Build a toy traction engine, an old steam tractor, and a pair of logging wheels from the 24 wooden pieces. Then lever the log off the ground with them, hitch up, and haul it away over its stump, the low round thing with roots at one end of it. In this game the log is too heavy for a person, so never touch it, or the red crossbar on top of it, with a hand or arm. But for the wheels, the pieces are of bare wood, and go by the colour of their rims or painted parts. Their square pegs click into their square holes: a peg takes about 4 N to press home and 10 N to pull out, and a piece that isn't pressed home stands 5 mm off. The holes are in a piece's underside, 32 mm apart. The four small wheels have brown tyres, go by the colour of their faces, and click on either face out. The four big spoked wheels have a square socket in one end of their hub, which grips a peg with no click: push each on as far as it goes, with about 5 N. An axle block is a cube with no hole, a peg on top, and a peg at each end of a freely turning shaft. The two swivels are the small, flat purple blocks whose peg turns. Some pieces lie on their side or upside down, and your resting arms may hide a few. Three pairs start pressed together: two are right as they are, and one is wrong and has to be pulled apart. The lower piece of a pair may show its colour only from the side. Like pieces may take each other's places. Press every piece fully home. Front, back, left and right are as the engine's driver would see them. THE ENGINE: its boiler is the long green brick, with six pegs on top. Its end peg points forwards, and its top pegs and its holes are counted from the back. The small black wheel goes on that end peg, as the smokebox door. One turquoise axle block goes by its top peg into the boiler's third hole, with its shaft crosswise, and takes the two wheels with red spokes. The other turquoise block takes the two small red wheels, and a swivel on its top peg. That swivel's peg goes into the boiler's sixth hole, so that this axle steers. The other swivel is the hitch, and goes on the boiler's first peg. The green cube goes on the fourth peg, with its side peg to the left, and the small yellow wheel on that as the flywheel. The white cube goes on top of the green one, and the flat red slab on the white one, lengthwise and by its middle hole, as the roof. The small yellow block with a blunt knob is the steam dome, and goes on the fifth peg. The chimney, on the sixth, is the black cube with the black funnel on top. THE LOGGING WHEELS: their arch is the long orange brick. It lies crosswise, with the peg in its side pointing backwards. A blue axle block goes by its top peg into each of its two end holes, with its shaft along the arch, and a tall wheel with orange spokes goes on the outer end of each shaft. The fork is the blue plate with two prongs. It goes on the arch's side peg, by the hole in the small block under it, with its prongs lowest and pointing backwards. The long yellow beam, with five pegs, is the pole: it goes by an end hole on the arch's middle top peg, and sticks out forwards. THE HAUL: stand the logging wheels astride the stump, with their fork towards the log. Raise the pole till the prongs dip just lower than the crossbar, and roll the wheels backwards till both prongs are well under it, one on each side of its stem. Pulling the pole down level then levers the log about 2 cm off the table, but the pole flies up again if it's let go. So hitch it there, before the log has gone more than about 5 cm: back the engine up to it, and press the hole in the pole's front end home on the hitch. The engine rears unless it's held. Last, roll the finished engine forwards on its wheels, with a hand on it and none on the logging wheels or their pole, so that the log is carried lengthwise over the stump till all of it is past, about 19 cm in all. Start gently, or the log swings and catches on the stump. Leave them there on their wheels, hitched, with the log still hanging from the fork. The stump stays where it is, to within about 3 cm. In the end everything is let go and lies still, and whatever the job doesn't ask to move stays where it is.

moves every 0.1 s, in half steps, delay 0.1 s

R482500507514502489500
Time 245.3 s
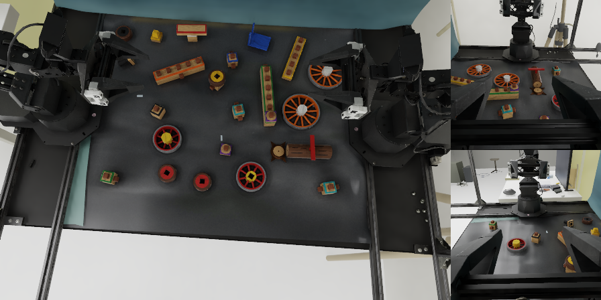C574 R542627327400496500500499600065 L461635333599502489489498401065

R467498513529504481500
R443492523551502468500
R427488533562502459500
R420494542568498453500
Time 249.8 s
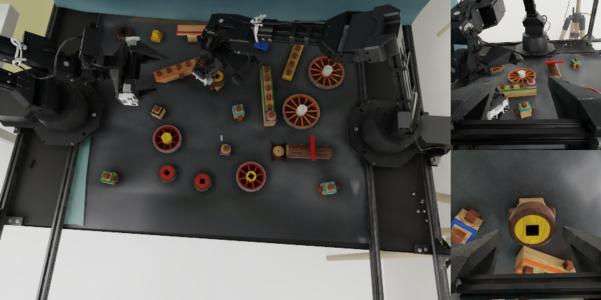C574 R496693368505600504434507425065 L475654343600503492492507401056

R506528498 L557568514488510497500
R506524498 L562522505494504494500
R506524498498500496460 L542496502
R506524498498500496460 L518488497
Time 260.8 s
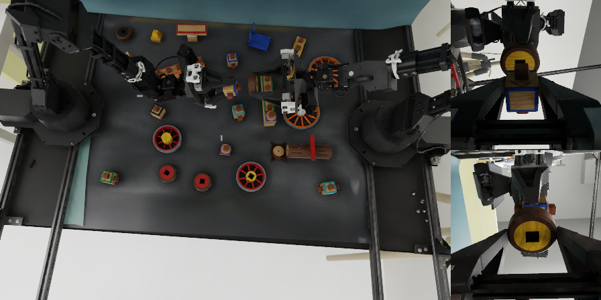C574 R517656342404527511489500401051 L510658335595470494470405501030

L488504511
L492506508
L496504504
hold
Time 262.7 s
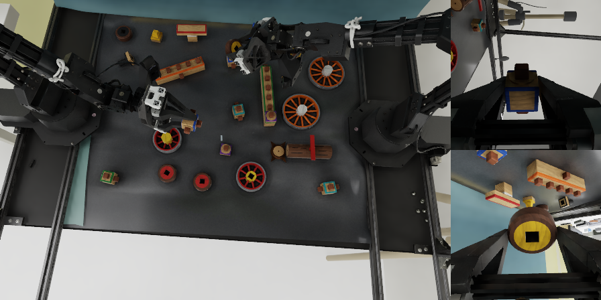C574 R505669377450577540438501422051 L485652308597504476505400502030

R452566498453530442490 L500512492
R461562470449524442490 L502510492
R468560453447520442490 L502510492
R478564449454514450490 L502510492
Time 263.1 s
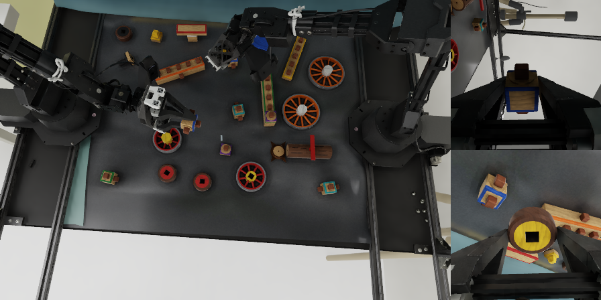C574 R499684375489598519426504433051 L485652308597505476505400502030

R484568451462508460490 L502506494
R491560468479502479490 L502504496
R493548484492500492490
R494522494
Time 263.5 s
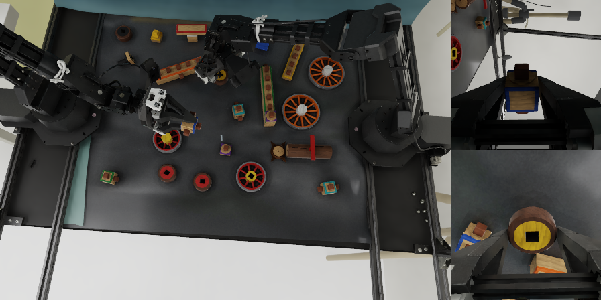C574 R498697369507600502424507435051 L485653307597506476506400503030

R496504496
R498492494
R498490494 L502496498
R498490494 L502496500
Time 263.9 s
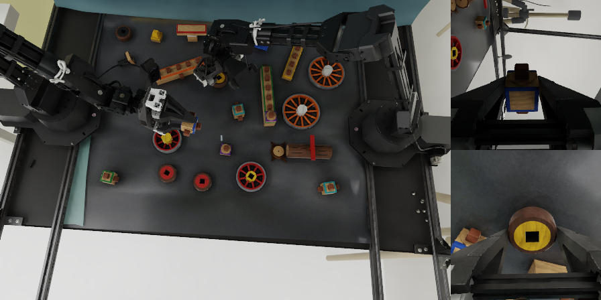C574 R498699369507600502424506435051 L485653307597506476506400503030

R500490494 L502496500
R498490496
R498492498
R498490500
R498492502
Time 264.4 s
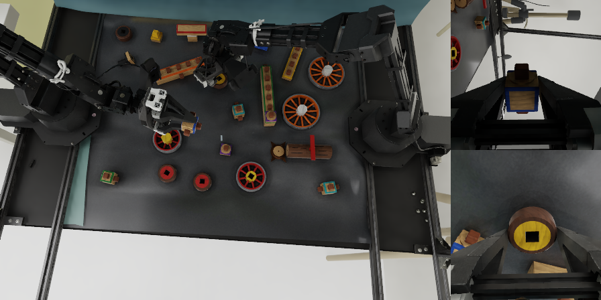C574 R498699368507600502424507435051 L485653307597505476506400503030

R496492502
R496492500
R496492502
R498492502
R498494500
R498494500
R498494502
hold
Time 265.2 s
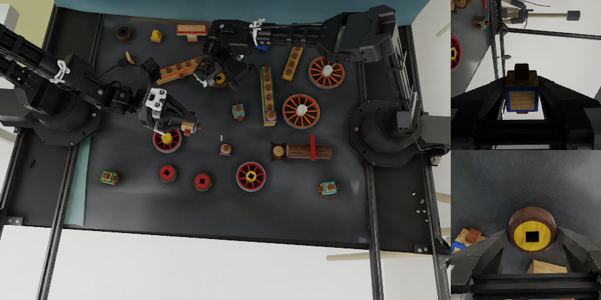C574 R498698368507600502424507435051 L485653307597505476506400503030

hold
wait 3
R504522500 L506512508500488494490
R504544498500500498490 L515522515501476486490
R506536498 L511528522505472484490
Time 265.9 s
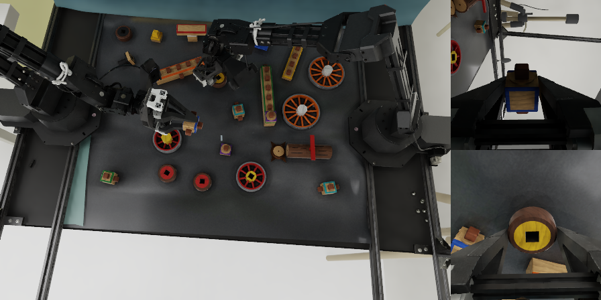C574 R497698368505600503424505435051 L487655308598502482503400502031

R508526498498500496490 L505528526507472484490
R510524496498500494514 L501518522506480490490
R510524498498500494514 L497510514502490496490
R512526497498500494511 L496506506
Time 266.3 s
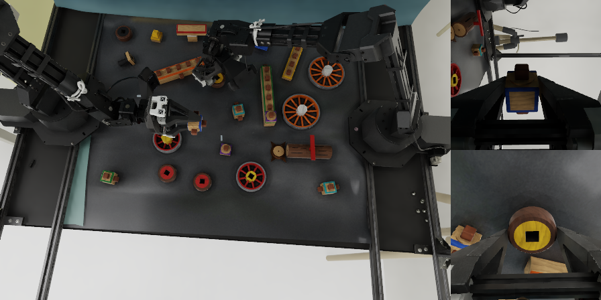C574 R496698369504600503424505435062 L489658311600495493495400498031

R510524498 L496504504
R512526495498500494500 L496504502
R512526497498500494500 L496502504
R510522496498500494500 L496502504
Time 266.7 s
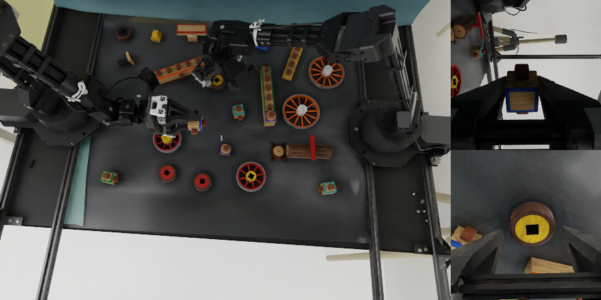C574 R497700368505600503424506435063 L489658311600495494495400499031

R508514500 L496502502
R506510500 L496502502
R502478500
R500450500
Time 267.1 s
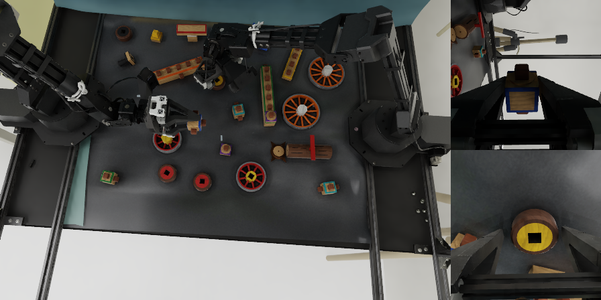C574 R498701368507600502425507435063 L488658312600496494495400498031

R512416495
R520388495
R536392464503512518473
R553414436503526528473
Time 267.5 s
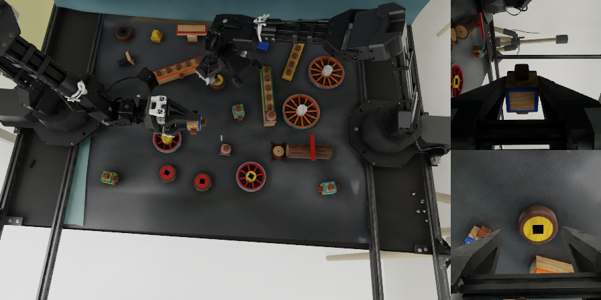C574 R503689366507600502423507436052 L488659312600496494496400498031

R520446411500544542485
R486468399494556552500
R465482397486562557500
R462482404481562559500
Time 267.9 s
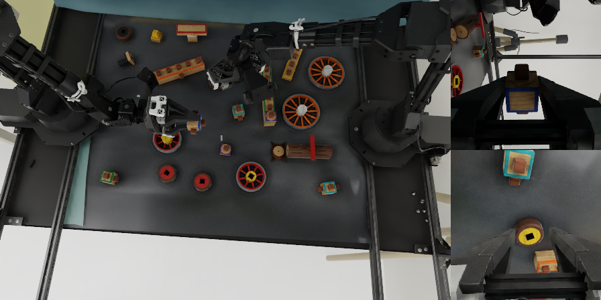C574 R504684350481598501408482465037 L488659312600496494496400498031

R466474407470560557500
R470468409465558558500
R482464421460558554500
R491460428458558554500
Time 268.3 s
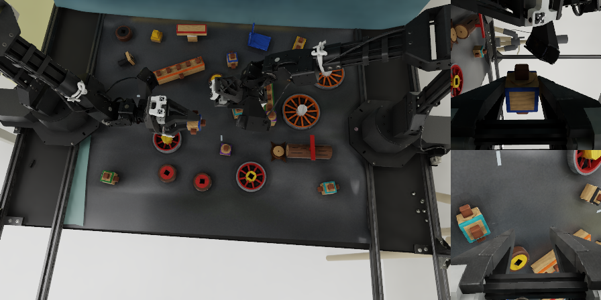C574 R499681334450586496414450507037 L488659312600496494496400498031

R503454440452558552500
R510452446450554552500
R520448451444550551500
R528448453438548551500
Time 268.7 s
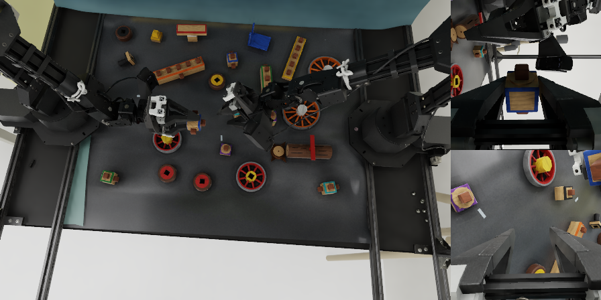C574 R501674323425566495441438552037 L488659312600496494496400498031

R536444454438538551500
R542442460438532551500
R553442474436530551500
R559442485434532551500
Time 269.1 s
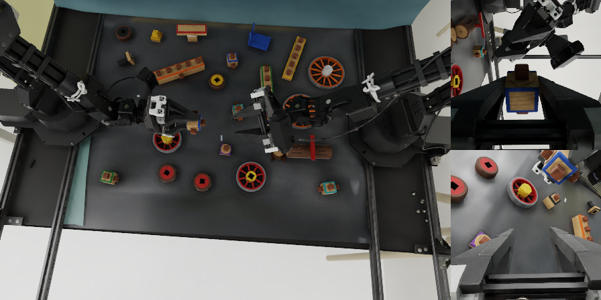C574 R508665315408539493474453584037 L488659312600496494496400498031

R564444495432528551500
R564446499430524551500
R524468499440516545500
R486488497450510538500
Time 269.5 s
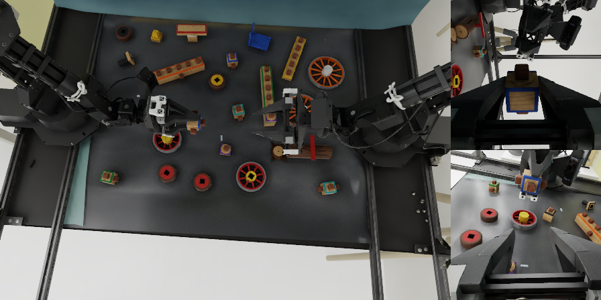C574 R517655314400508498497489599037 L488659312600496494496400498031

R438516499471504521500
R406526496488500511500
R404518502
R418508510
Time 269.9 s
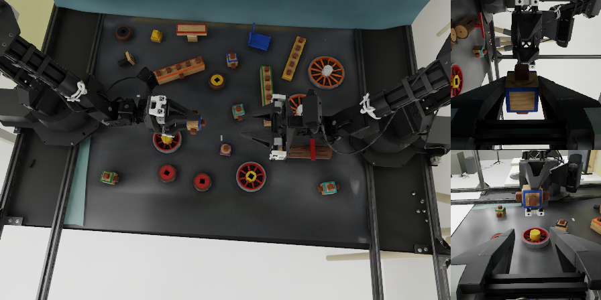C574 R505658313400499499499501600037 L488659312600496494496400498031

R450500506
R474500503
R488500503
R492498504
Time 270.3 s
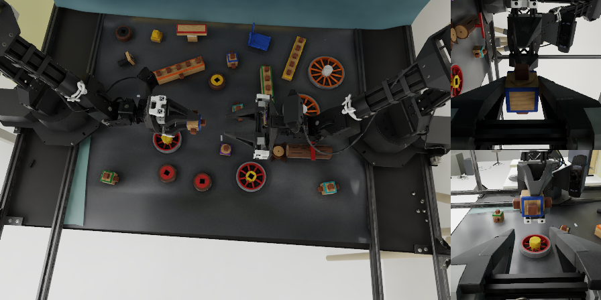C574 R500659314400499499499501600037 L488659312600496494496400498031

R494498502
R492498504
R494498504
hold
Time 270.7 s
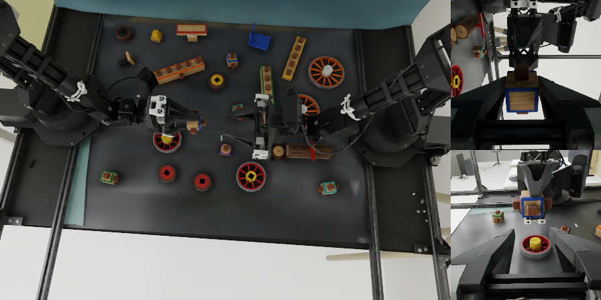C574 R499659314400499499499502600037 L488659312600496494496400498031

hold
hold
hold
R478502501
R458504504502500500500
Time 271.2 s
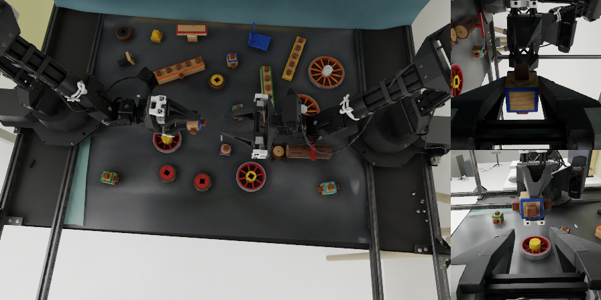C574 R498658314400498499499502600037 L488659312600496494496400498031

R448504504
R448502504
R458500502
R468500501
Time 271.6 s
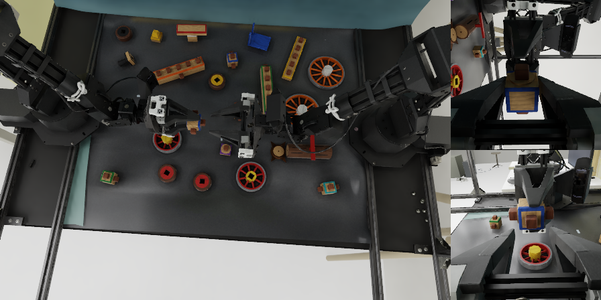C574 R490659315400498499499501600037 L488659312600496494496400498031

R480498501
R490498500
R496500500
hold
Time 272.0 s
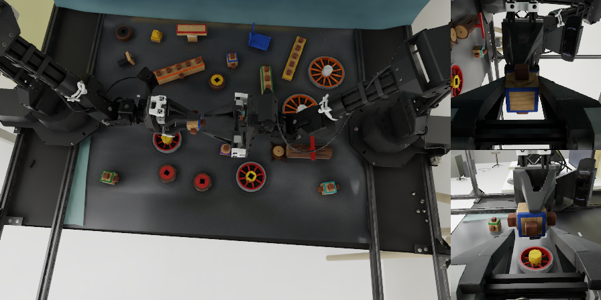C574 R487659315400498499499501600037 L488659312600496494496400498031

R500498498500500500464
R500498498500500500464
R500498498500500500478
R500498498500500500489
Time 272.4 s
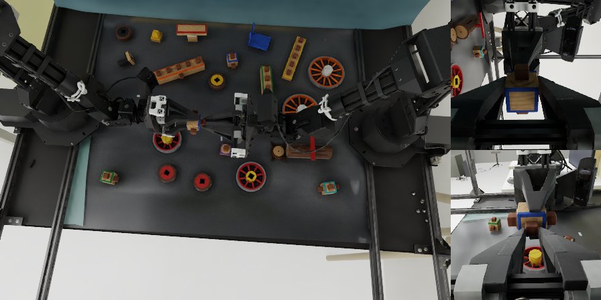C574 R487659315400498499499501600013 L488659312600496494496400498031

R500498500500500500489
R500498500500500500489
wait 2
R500496500
R502498500
R500496500 L502498500500500500514
R500494500 L502502500500500500513
L502500502500500500511
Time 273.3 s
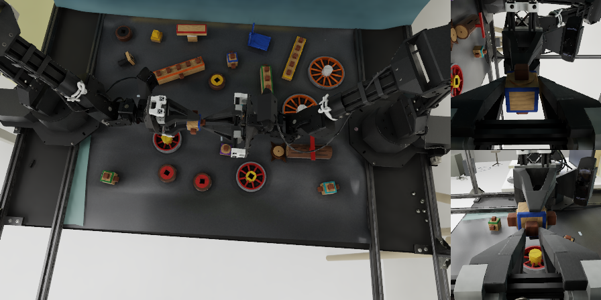C574 R487660315400499499499501600013 L488659312600496494496400498041

R502494500
R502494500
hold
hold
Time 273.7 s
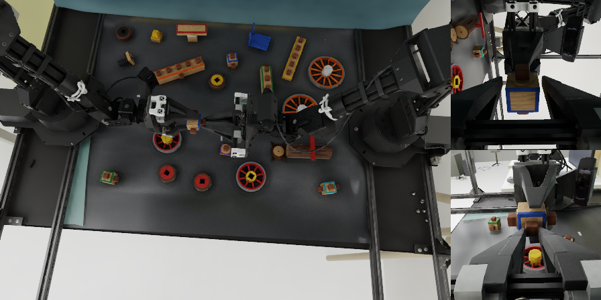C574 R487659315400499499499501600013 L488659312600496493496400498042

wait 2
L472500501
L444502502
L428502501
L424504495
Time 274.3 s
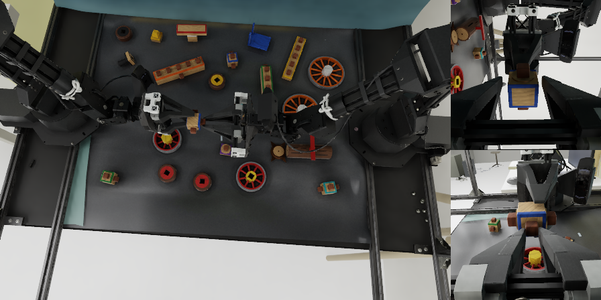C574 R487659315400498499499501600013 L482658313600495495495400499042

L443502469502512502500
L459500442504522504500
L458498406504538506500
L449496380506550506500
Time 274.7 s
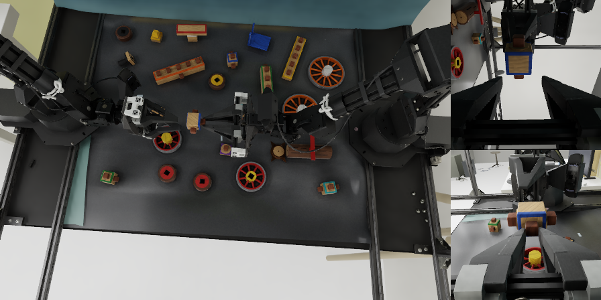C574 R487659315400498499499501600013 L474656305599495484495400500042

R478514499514498489490 L434494369508556506500
R454524496527494479490 L424494367510558506500
R426536491545488466490 L410496374512558503500
R412548492556482455490 L403494380512558501500
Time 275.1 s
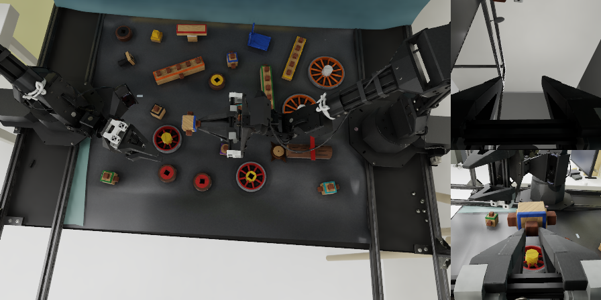C574 R481661314400509496495485599013 L461653283588498452496400498042

R412550498562476451490 L391496389514558499500
R418546504562472451490 L385498397516558499500
R432540511562470451490 L380498411516556497500
R443532517562468453490 L380500423518554495500
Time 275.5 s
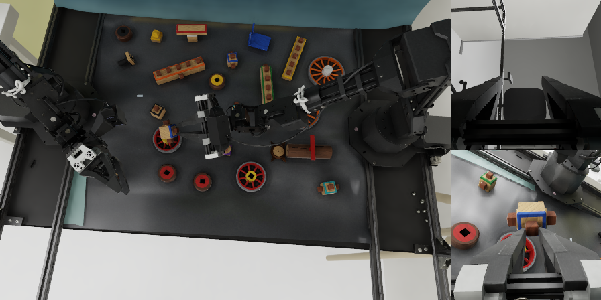C574 R468669314409540490470452582013 L441651265567501426493400493042

R455528522560464453490 L401502444514544495500
R463528524558460453490 L420506461512534495500
R475522527550458456490 L453508480508518498500
R485522531548456454490 L476510491506508500500
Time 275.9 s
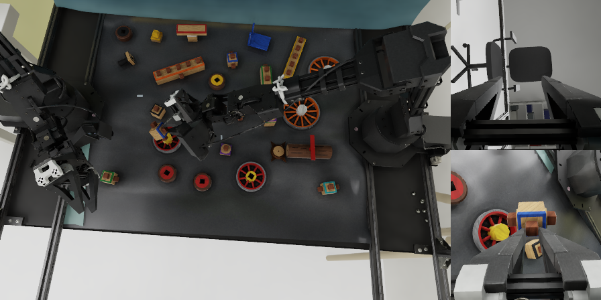C574 R463675318427567490437438547013 L427650258550503414489401490042

R496520540546454454490 L488512497506504502500
R504518546546452454490 L494512500
R514520549542448452490 L494510498
R522518549538446452490 L494508498
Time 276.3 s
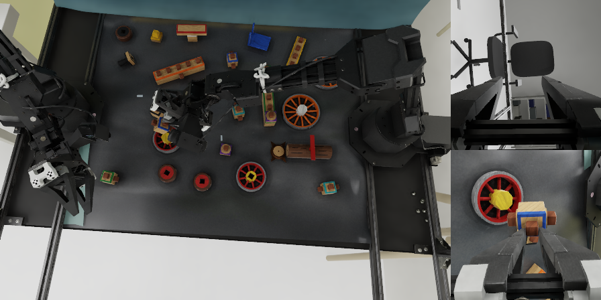C574 R464678326451587494413452504013 L426650258549504413489401489042

R532514551532442451490 L496508498
R538508550528440451490 L496510500
R548502550522440449490 L496506500
R556502550516440447490 L498506500
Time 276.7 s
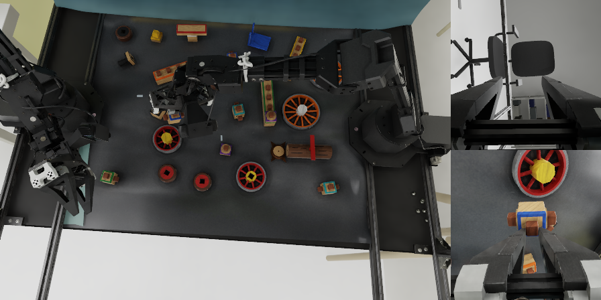C574 R470680335481598500410482461013 L426651258549505413489401488042

R554516544510446454490 L498504498
R552534538504452458490
R535550522501472474490
R518556509499490486490
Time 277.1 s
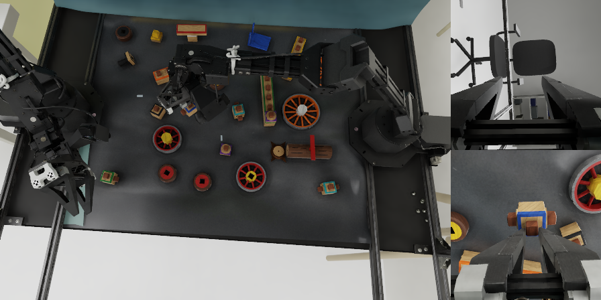C574 R479685342504600503424505435013 L425651258549505413489401488042

R506538500
R508524498
R508510498
R506506498
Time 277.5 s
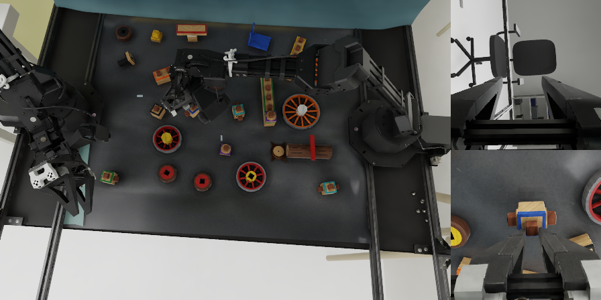C574 R479689342505600503424506435013 L425651258549505413489401488042

R506506498
R506504500
R504504500
hold
hold
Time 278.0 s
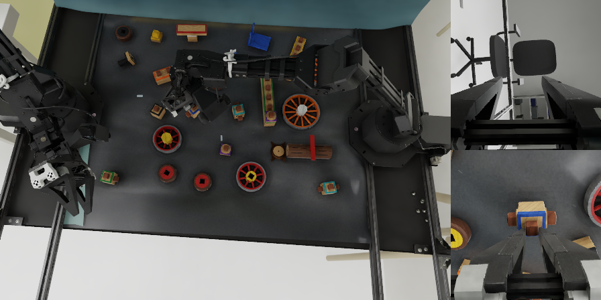C574 R480690342507600503425507435013 L426651258549505413489401488042

hold
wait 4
R500522496
R502546494502500500490
R502536498
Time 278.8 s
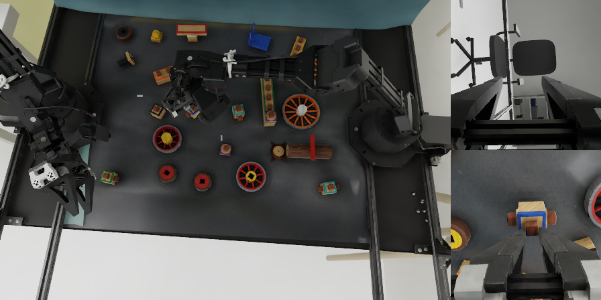C574 R479692342506600503425506435013 L426651258549505413489401488042

R502510502502500500490
R502498500500502502514
R502498500500502500513
R502496498500502500510
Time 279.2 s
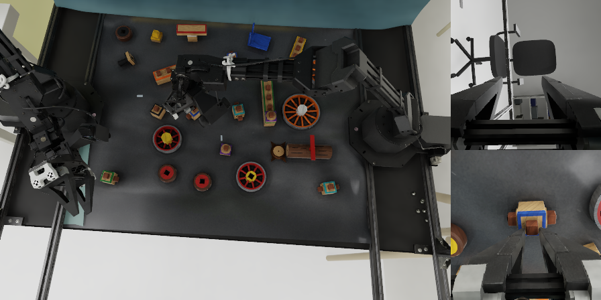C574 R479695342506600503425507434023 L426651258549505413489401488042

R502496498
R502494500
R502494498
R502494500
R500492498
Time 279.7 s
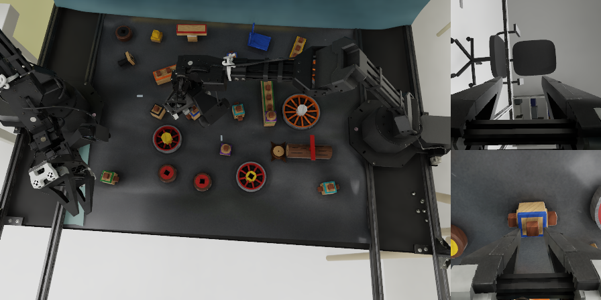C574 R479695342506600503424507435024 L426651258549505413489401488042

R500460498
R500426498
R496434498
R494458500
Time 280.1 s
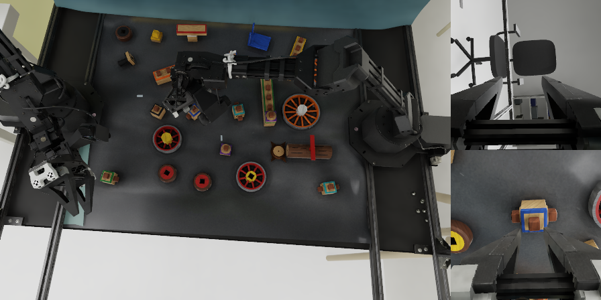C574 R480688342507600503424507435024 L426651258549505413489401488042

R494482498
R496488498
R496490500
R496490500
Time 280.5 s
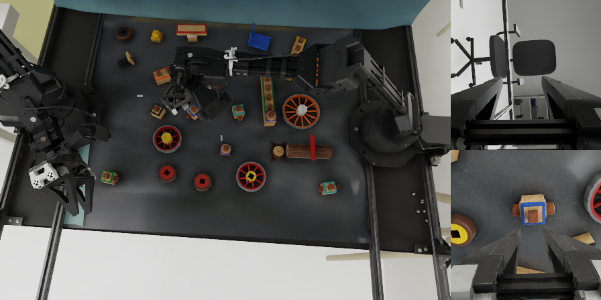C574 R480687342507600503424507435024 L426651258549505413489401488042

R498492498
R498496498
hold
hold
